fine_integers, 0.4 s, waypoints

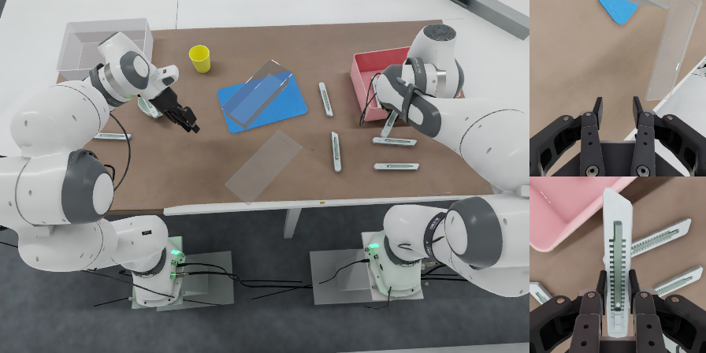R 388 -400 134, -1 -5 -100, -52 -85 5, 22. L 384 256 115, -30 -45 -84, -42 -73 54, 41. Camera -156 20 1026, 37 0 -93, -4 -100 -2
38793,-40024,13400,29781,-8306,76,2215,38384,25603,11525,24973,-6873,-2384,4102

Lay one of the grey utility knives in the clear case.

45483,-24300,13409,29625,-10276,14,0,41002,43634,10676,27266,-6038,-1780,4142
